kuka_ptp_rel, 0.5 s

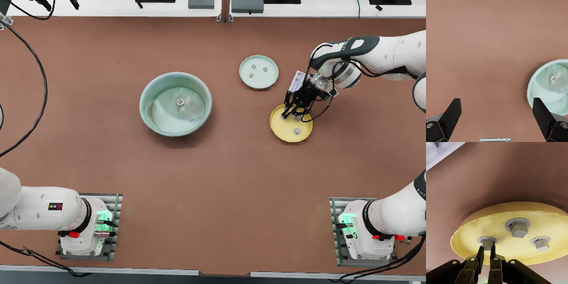R joints 7 31 8 -121 44 125 34, 430 -268 28, -40 54 -74, -81 -59 1, 14. L joints 2 8 0 -88 -3 97 0, 612 523 417, 3 -5 -100, 1 -100 5, 89. Camera -55 37 1038, 33 1 -94, 1 -100 -1

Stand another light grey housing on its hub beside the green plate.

R: PTP_REL {A1 4.19, A2 -7.34, A3 -0.61, A4 -3.26, A5 -6.28, A6 3.33, A7 6.02}
R: GRIP(4.1)
